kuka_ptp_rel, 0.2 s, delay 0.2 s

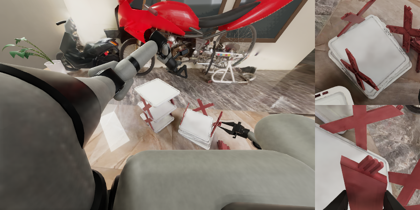R joints 5 68 -21 -66 13 -69 -22, 408 -371 208, 65 71 -28, 70 -41 58, 29. L joints -60 9 -34 -76 24 63 -57, 600 -90 468, 4 -70 -71, -90 -34 28, 89. Torso joints 35. Base. Camera 63 59 751, 70 0 -71, 0 -100 0

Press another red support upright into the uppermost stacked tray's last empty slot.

R: PTP_REL {A1 0.21, A2 -0.90, A3 1.06, A4 0.03, A5 -2.64, A6 0.00, A7 1.10}
R: GRIP(0.0)
